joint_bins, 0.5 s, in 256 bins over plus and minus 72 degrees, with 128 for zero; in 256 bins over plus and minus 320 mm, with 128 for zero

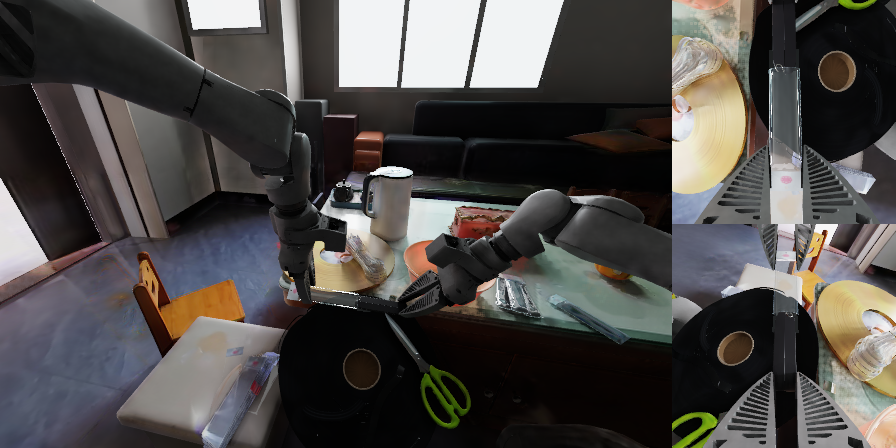R joints -13 -71 -35 -119 24 -34 62, 506 -137 75, 22 57 -79, 97 -9 21, 27. L joints -82 26 133 -109 -67 44 -34, 522 87 107, 21 -5 -98, -97 11 -22, 41. Base. Camera 31 23 531, 89 0 -45, 0 -100 0

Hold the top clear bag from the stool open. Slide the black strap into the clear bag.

130 130 127 127 127 125 128 0 128 128 128 128 128 128 128 0 128 128 128
